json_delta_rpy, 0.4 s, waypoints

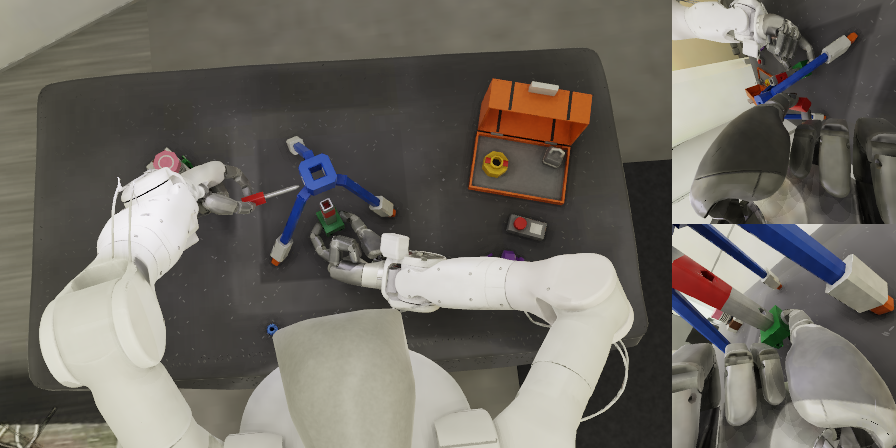R 451 -1 62, 94 34 -4, 34 -93 10, 37, tips -50 -75 197, -47 -119 196, -23 -77 97, -4 -81 91, 15 -88 82. L 464 138 204, -27 -63 -73, 82 24 -52, 14, tips -41 86 194, -40 109 194, -21 75 100, -1 76 94, 18 83 84. Camera 75 26 1538, 24 -2 -97, -10 -100 0

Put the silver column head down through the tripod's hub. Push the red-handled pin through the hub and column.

{"right": {"position": {"x": 11.4, "y": 8.5, "z": -4.2}, "rotation": {"roll": 2.5, "pitch": 3.8, "yaw": -5.3}, "grip": 0.24, "index": {"index_x": 0.0, "index_y": 0.1, "index_z": 0.0}}, "left": {"position": {"x": 0.0, "y": 0.1, "z": -0.1}, "grip": 0.00, "thumb": {"thumb_x": -0.1, "thumb_y": -0.1, "thumb_z": 0.1}, "index": {"index_x": 0.1, "index_y": -0.3, "index_z": -0.1}, "middle": {"middle_x": 0.0, "middle_y": 0.0, "middle_z": -0.1}, "ring": {"ring_x": 0.0, "ring_y": 0.0, "ring_z": -0.1}}}
